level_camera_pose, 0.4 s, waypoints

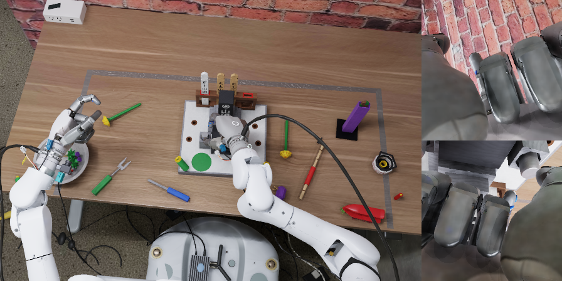R -5 1226 537, -47 86 17, -33 1 -94, 34, tips -26 -142 240, -22 -182 240, -2 -142 143, 18 -144 136, 36 -150 126. L -295 1034 522, 95 -18 27, -20 35 92, 29, tips -47 144 231, -45 180 231, -14 143 136, 7 145 130, 26 152 122. Camera 1352, 0 92 38, 100 0 0
R499807384453586517467501406034t500500500i500500500m500500500r500500500l500500500 L426759380595482527480535592029t500500500i500500500m500500500r500500500l500500500

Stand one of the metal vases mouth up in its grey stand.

R496814385453587516467500405036 L426759380595482527480535592031
